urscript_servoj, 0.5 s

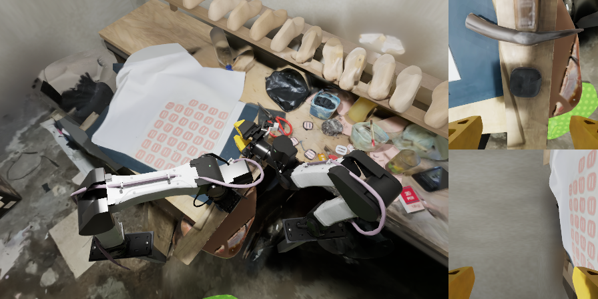R joints 34 84 20 62 -9 89, 311 -93 179, 73 68 -3, -2 -2 -100, 74. L joints -75 105 87 -65 -5 -32, 108 -20 116, 13 -10 -99, -68 -73 -1, 65. Camera -134 -17 864, 48 -3 -87, -9 -100 -1
servoj([0.5885, 1.4644, 0.3510, 1.0867, -0.1587, 1.5570]) # right
rq_move(54) # right
servoj([-1.3164, 1.8250, 1.5184, -1.1338, -0.0859, -0.5578]) # left
rq_move(79) # left

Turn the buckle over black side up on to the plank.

halt
